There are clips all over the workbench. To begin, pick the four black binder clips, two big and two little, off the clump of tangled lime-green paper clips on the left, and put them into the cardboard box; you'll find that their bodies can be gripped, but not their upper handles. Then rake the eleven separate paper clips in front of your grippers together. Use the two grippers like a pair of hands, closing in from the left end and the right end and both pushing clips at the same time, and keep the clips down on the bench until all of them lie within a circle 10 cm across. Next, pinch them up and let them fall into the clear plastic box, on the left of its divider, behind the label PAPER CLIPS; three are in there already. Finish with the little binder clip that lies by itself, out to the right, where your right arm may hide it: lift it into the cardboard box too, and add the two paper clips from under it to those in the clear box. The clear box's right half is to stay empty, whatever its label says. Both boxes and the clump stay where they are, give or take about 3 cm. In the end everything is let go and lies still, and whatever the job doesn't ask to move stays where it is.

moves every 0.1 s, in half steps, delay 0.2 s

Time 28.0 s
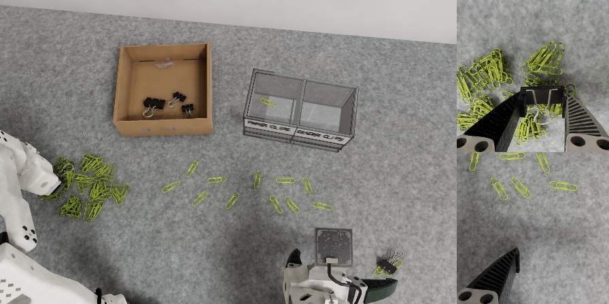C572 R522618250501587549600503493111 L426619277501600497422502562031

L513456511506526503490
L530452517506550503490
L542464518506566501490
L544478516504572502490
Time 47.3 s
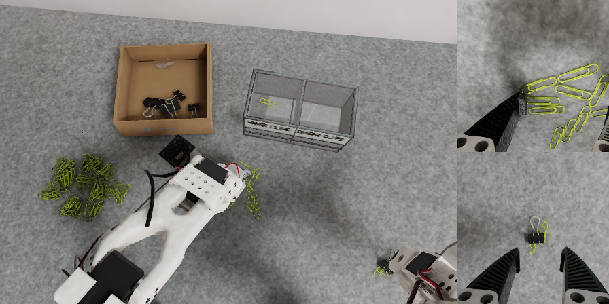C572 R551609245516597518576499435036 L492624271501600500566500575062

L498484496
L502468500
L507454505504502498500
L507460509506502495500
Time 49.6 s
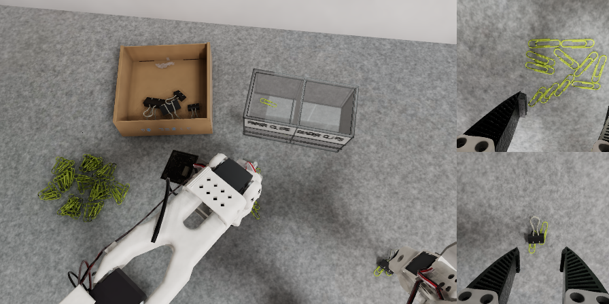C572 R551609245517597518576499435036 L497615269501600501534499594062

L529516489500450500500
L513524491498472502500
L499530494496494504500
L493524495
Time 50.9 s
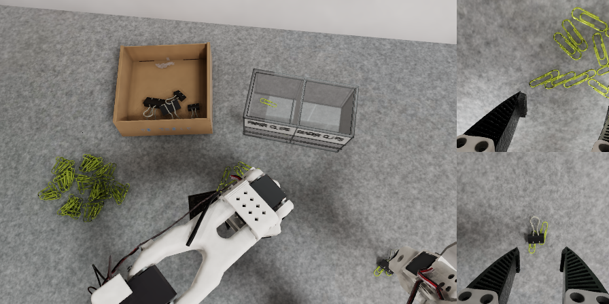C572 R551609245517597518576499435036 L505619266501600500488500599062

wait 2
L500508500
L500514498500498500500
L498518498
L500520498500496500500
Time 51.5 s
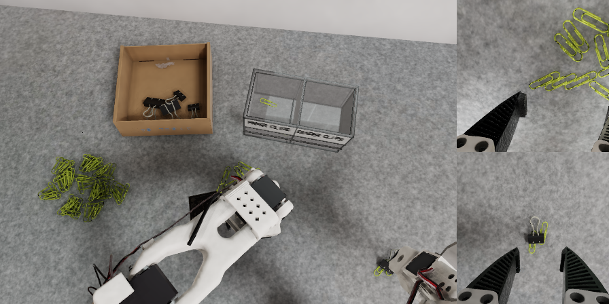C572 R551609245517597518576499435036 L504621266501600499487501599062

L500518500
L500514500
L497506508
L493502517
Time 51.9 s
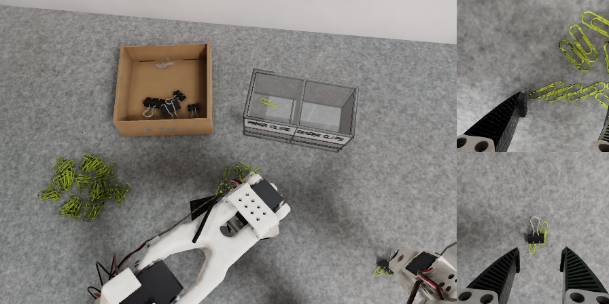C572 R551609245517597518576499435036 L504624265500600499485501599062

L494502523
L493504529
L494502525
L494504519
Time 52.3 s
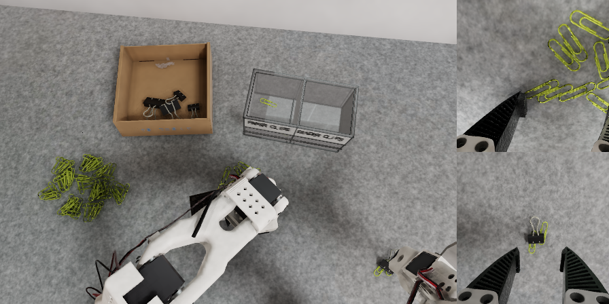C572 R551609245517597518576499435036 L504624268501600500484500599062

L493504511
L497502506
L500494498
L501484494
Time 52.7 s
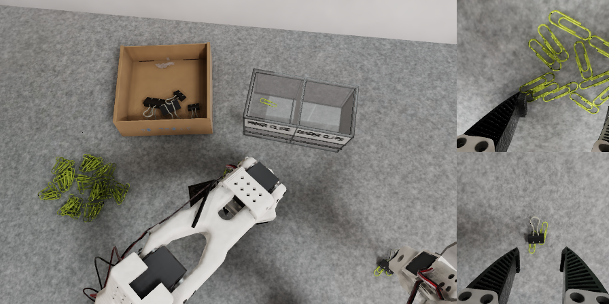C572 R551609245517597518576499435036 L504624271501600500484500599062

L504466498502500498500
L506454503504502496500
L509458507505502493500
L507470507506502495500
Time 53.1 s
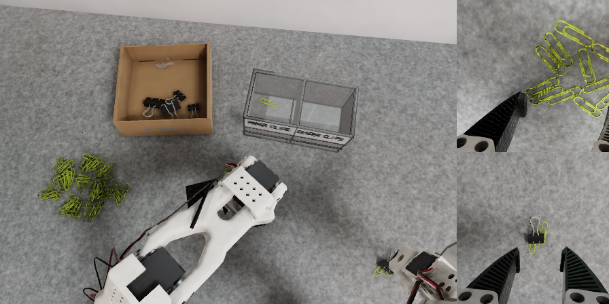C572 R551609245517597518576499435036 L502622269498600497484503599062

L504480504
L507486505
L504490504
L504492504
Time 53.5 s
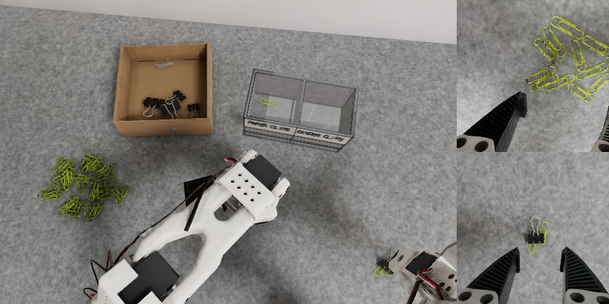C572 R551609245517597518576499435036 L503618270499600498484502599062

L504492504
L504492504
L504494502
L502496502
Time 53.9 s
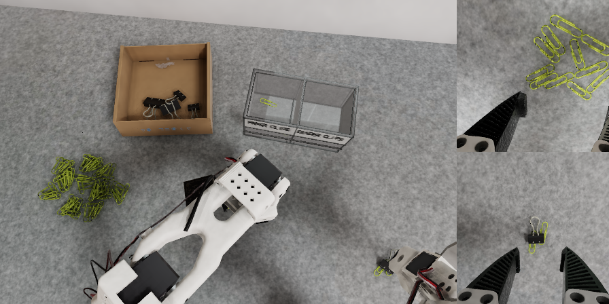C572 R551609245517597518576499435036 L503618270500600499484501599062

hold
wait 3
L496500502500516500500
L493502507502534500500
L491500507502550498488
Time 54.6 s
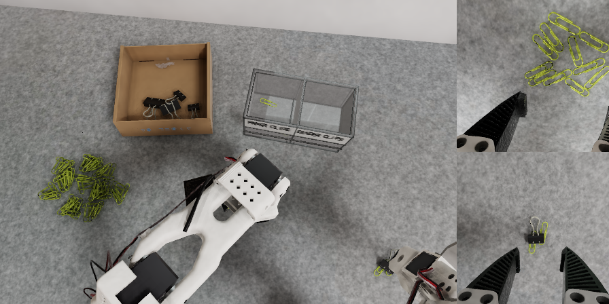C572 R551609245517597518576499435036 L503617271501600500486500599062

L488500503502560500488
L488502501502564500485
L488502501502564500491
L488508501502560502488
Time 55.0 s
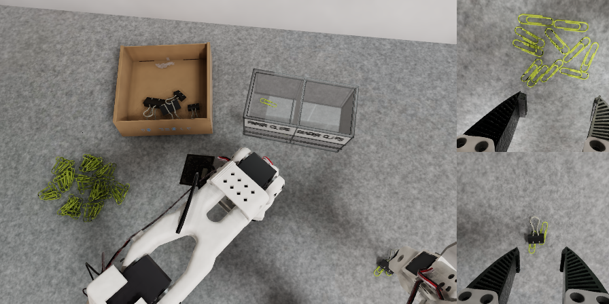C572 R551609245517597518576499435036 L503616271503600502527498596051

L488512503502556502492
L490524499500532502495
L492530497498506502500
L492522497496500504500
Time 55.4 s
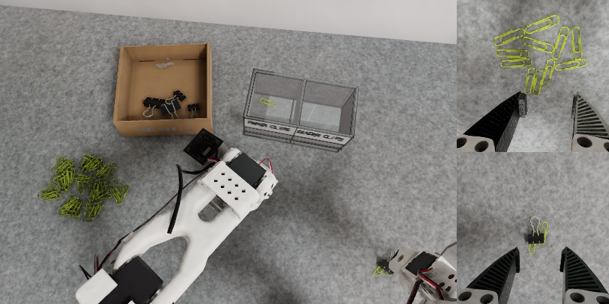C572 R551609245517597518576499435036 L502617271503600503563496577038

L492512497
L494510499
L494508499
L494508499
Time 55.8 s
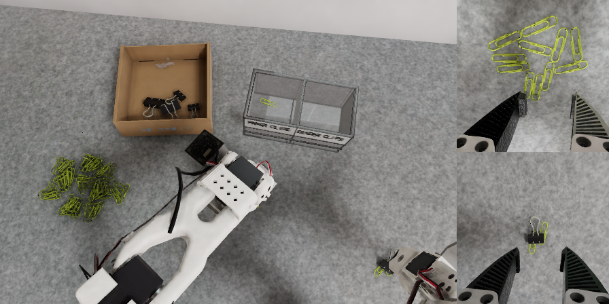C572 R551609245517597518576499435036 L502619272504600504566494575037

L494508499
L494506499
L496504498
hold
hold
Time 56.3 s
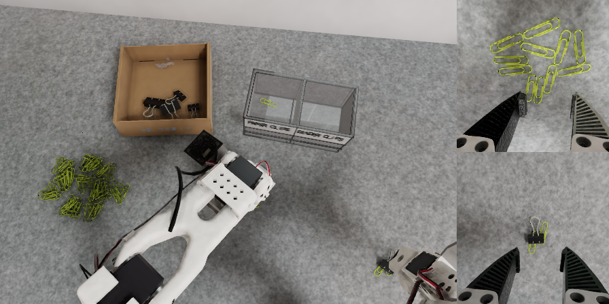C572 R551609245517597518576499435036 L502619272504600503566495575037

hold
L502508498500500500495
L502516498500498500495
L502520496498498500493
L502520498
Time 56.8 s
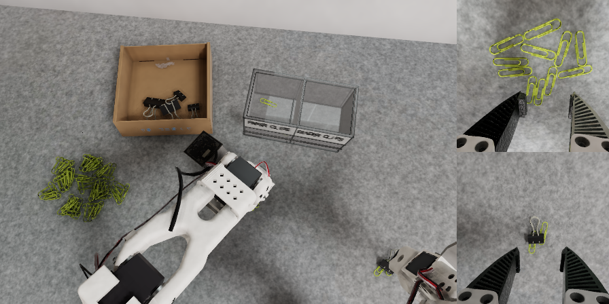C572 R551609245517597518576499435036 L502621272504600503566495575035

L502518498
L502514498
L502508498500500500495
L500504496498502502495
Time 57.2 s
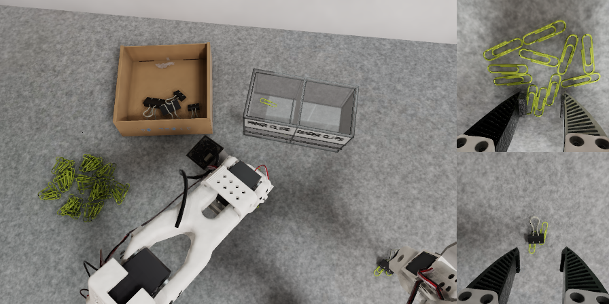C572 R551609245517597518576499435036 L502624272504600503566495575029

L497504494498500502492
L499506494498500502492
L497506494496500502492
L497504494496500502492
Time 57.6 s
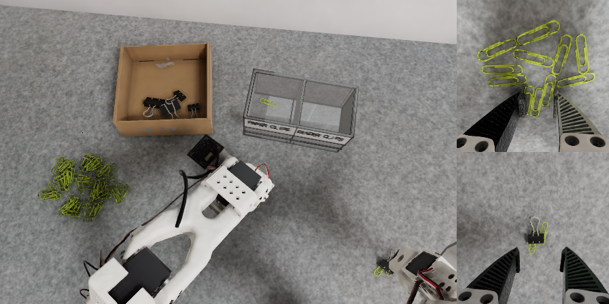C572 R551609245517597518576499435036 L502624272505600505566493575023

L497504494498500502495
L498504496498500502495
L500486498498500500506
L502468502500500500500
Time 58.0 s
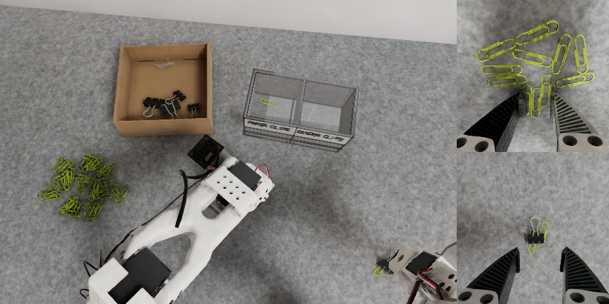C572 R551609245517597518576499435036 L502624273505600505565493575021

L504458504
L509454509507500493500
L513464513511500491500
L513478513509500491500
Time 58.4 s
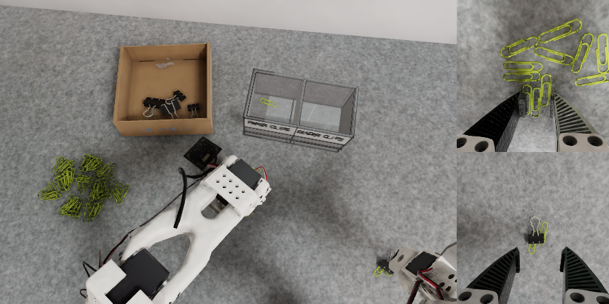C572 R551609245517597518576499435036 L500622270499600498566502575021

L511484511507500493500
L511484511507502493500
L511484509507502493500
L511484509507500493500
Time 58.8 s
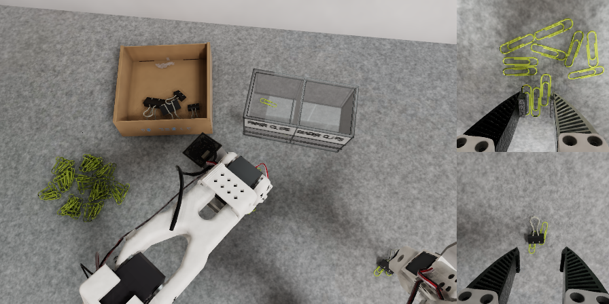C572 R551609245517597518576499435036 L500620270500600499566500575021

L507488507506500495500
L505492506
L502496502
hold
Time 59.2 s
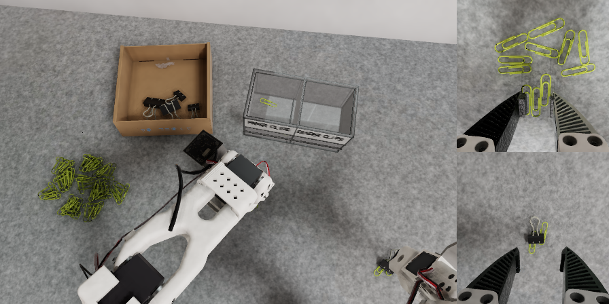C572 R551609245517597518576499435036 L501619271502600502566497575021

hold
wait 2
L499486506
L497470514
L496456524502506500500
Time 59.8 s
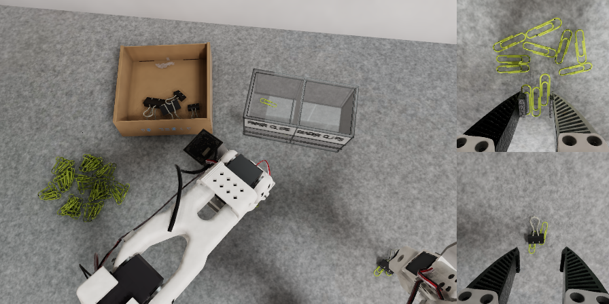C572 R551609245517597518576499435036 L501618271503600502566497575021

L497452530500512502500
L497458534504520500500
L497470534506528497500
L497476538516540495500
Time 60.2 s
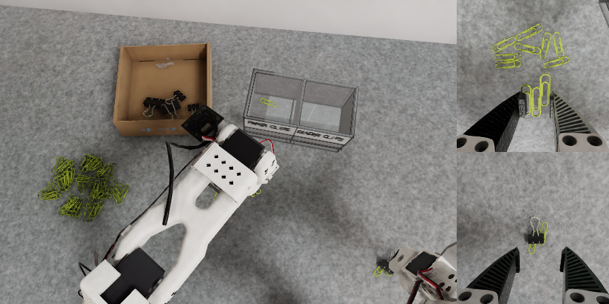C572 R551609245517597518576499435036 L502608276504600503571495570021

L500480544525550492500
L496486543528552494500
L496488541530550497500
L498496542530550499500
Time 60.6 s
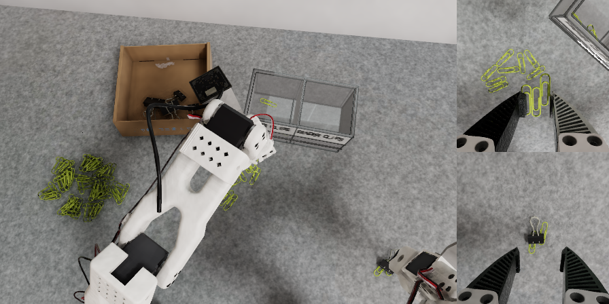C572 R551609245517597518576499435036 L502602283510598514590485541021

L500500544530548503500
L504508548532540501500
L511510553536532499500
L517512555536516493500
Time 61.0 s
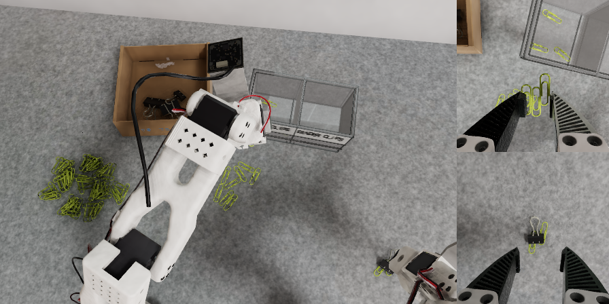C572 R551609245517597518576499435036 L503600292520592533598478501021

L525514558535504485500
L518518543525500488500
L510524527513500493500
L503516514506500497514
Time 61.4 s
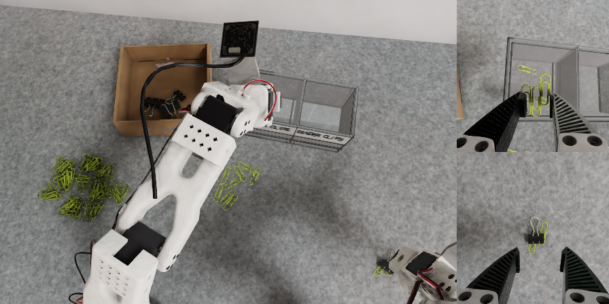C572 R551609245517597518576499435036 L509599303532578554595473483021

L496518504498500502513
L496510500498500502509
L496510500
L496510502
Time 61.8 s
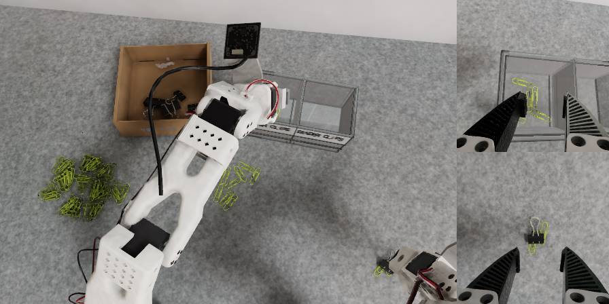C572 R551609245517597518576499435036 L510601305534574558594472481032

L494510503
L494510501
L496502502
hold
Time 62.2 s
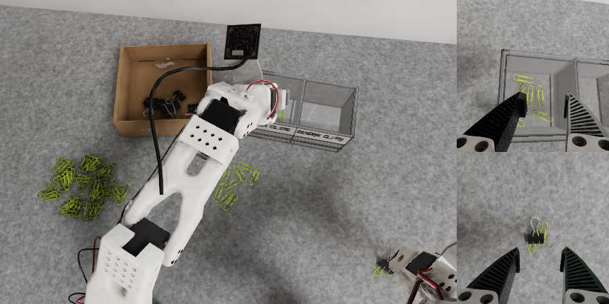C572 R551609245517597518576499435036 L510602306534574558594472481032

hold
hold
L493492487496500502500
L488480475492502505500
L485480469491504507500
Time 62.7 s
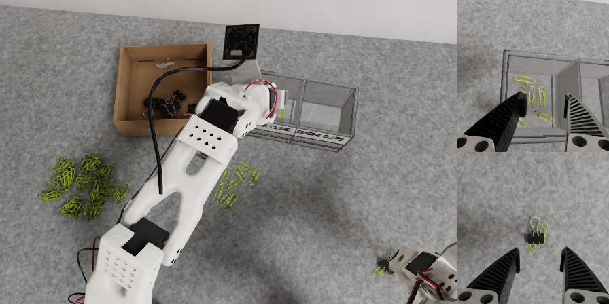C572 R551609245517597518576499435036 L509602306533574558594472481032

L485490467491504509500
L485502463487506511500
L484502461487506511500
L475516442479508516509
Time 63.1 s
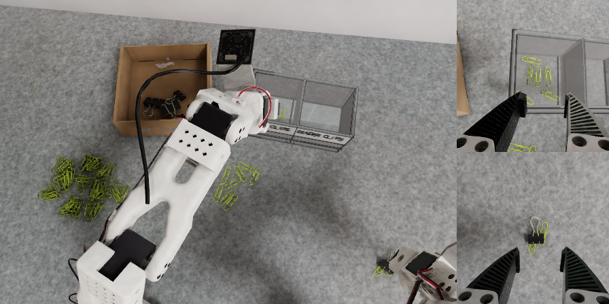C572 R551609245517597518576499435036 L506601300530581551595477482032

L465528425472512521509
L463538421470512523514
L463544425470510521509
L463544427472510521506
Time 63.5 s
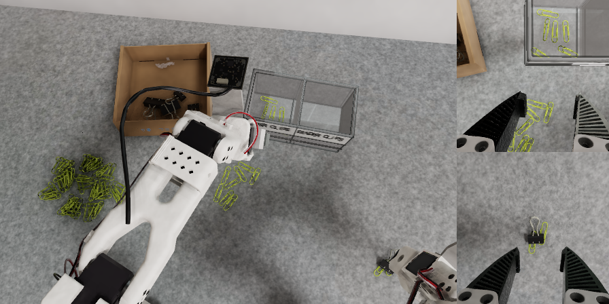C572 R551609245517597518576499435036 L499605288521591535597486480042

L463542427472512521500
L475540448479510514500
L487538467487506509500
L497530484494504503500
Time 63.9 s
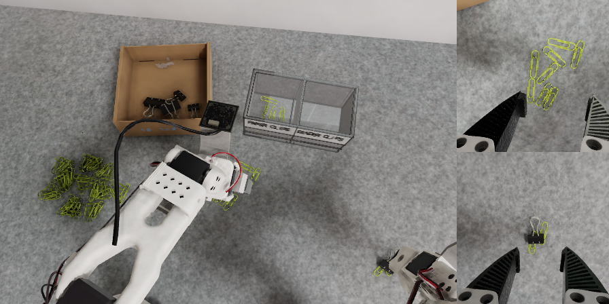C572 R551609245517597518576499435036 L492615274509599515597495476049

L499524492
L500514496
L502506496
hold
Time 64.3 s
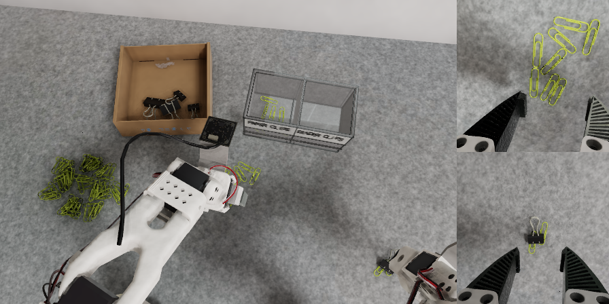C572 R551609245517597518576499435036 L490619271507599512596496474049

hold
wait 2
L500508500502500500495
L498516500502498500495
L496520498498498500492
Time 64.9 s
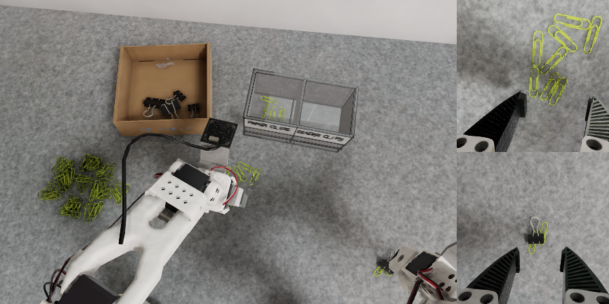C572 R551609245517597518576499435036 L491620271508599512596496474048

L496520498498498500493
L498518498498498500495
L498516498
L498508498500500500492
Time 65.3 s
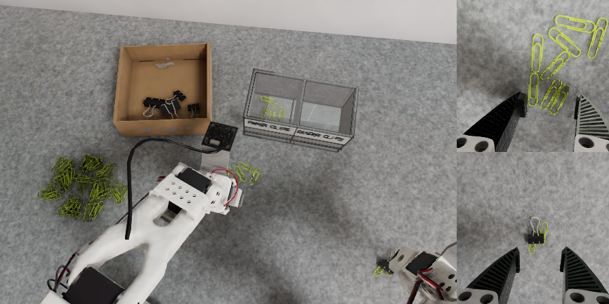C572 R551609245517597518576499435036 L491624272508599512596496474040

L498506498500500500495
L496506496498498502492
L496506496496498502492
L496504496498500502492
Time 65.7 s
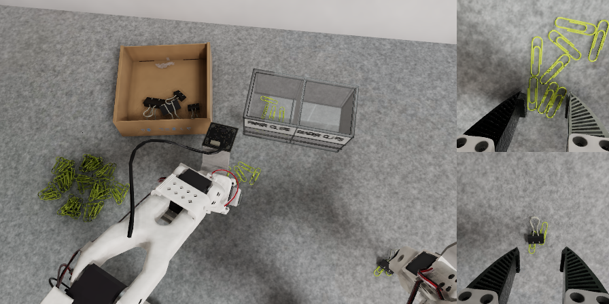C572 R551609245517597518576499435036 L491624272509599513596495474033

L495506494498500502492
L493506495496498502492
L494504497496498502492
L496504496496498502492
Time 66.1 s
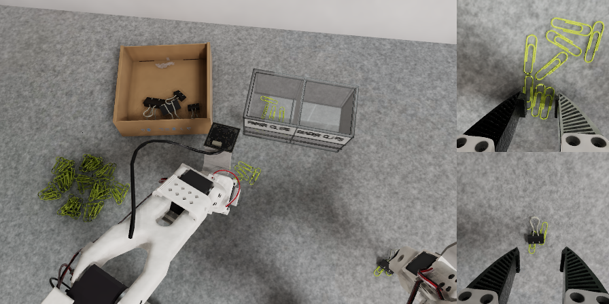C572 R551609245517597518576499435036 L492624272509599514596495473024

L496504496498498502495
L496504496498498502492
L496504496496500502495
L496504496498500502495
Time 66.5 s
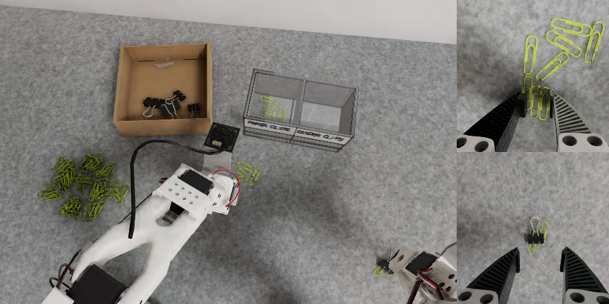C572 R551609245517597518576499435036 L492624272509598515596495473021

L498486500500498500506
L500468502
L502460504
L511456511510502495500
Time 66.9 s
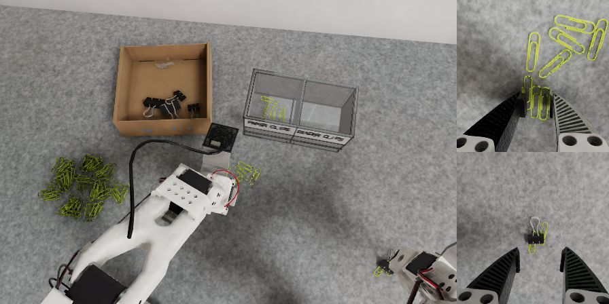C572 R551609245517597518576499435036 L490624271507599511596496474021

L514462517513502493500
L514474517511502493500
L513482515511502493500
L511482515511502493500
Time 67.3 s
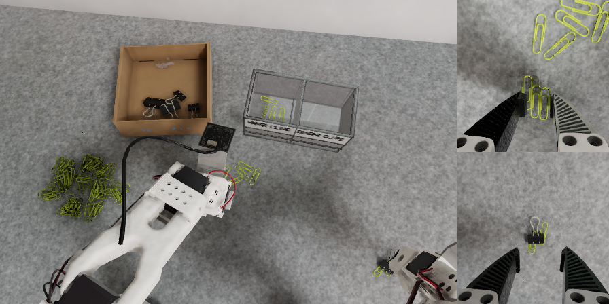C572 R551609245517597518576499435036 L489621269505600507597497474021

L511482513511502493500
L511482513510502495500
L509488509506502495500
L507492505
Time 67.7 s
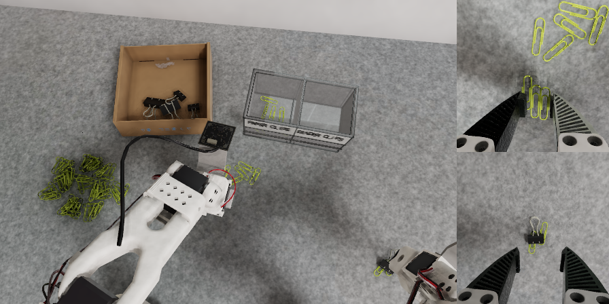C572 R551609245517597518576499435036 L489620270506599509597497474021

L502496502
hold
hold
hold
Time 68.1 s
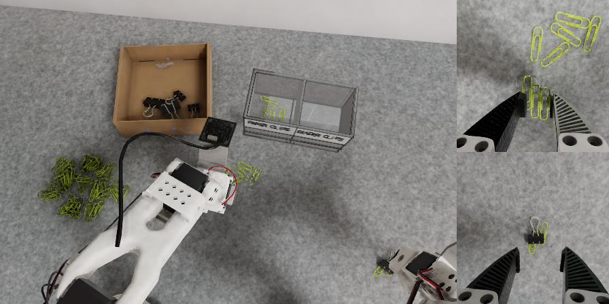C572 R551609245517597518576499435036 L490619271507599511596496474021

L503484506
L505468514
L512454525
L515446531498498500500
L515454535
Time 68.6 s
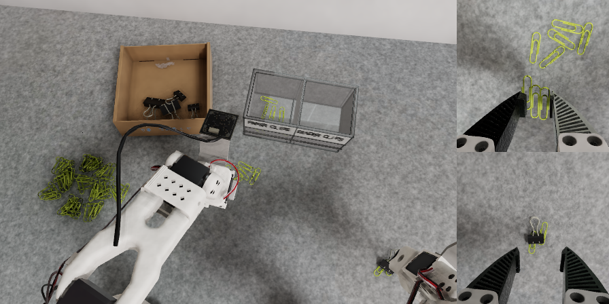C572 R551609245517597518576499435036 L491614273507599512596496474021

L517466535
L515478533500496500500
L515486531
L518490541513496493500
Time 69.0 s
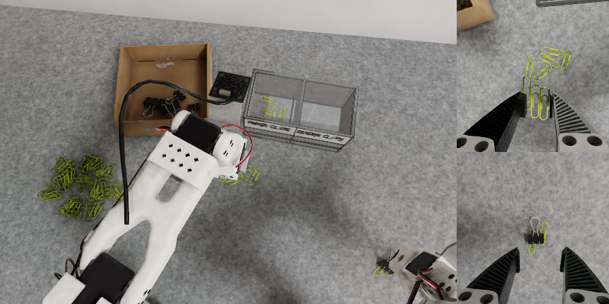C572 R551609245517597518576499435036 L495604279508599512596496474021

L525490552527496484500
L532496563536496479500
L537504573544496474500
L538506571542498474500
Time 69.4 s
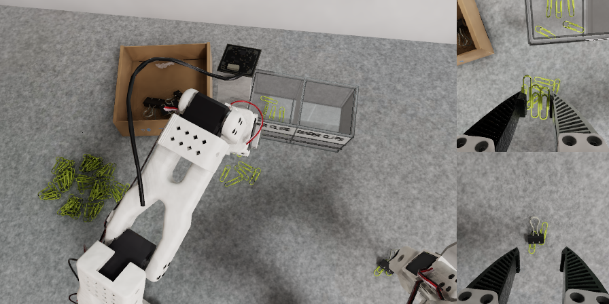C572 R551609245517597518576499435036 L500601289515596525596492474021

L538510561536500479500
L528514546527500484500
L523506532523500486500
L511510515509500493514
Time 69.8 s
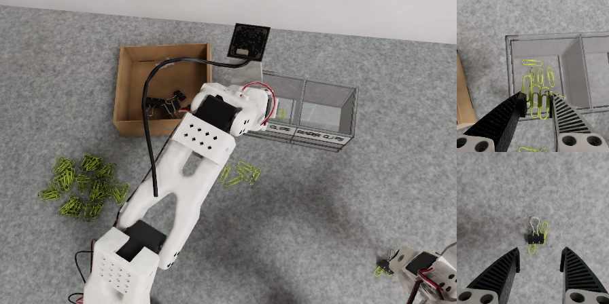C572 R551609245517597518576499435036 L508601303531579553594483470020

L502514500498500500514
L498512498496500502510
L498512498
L498512498
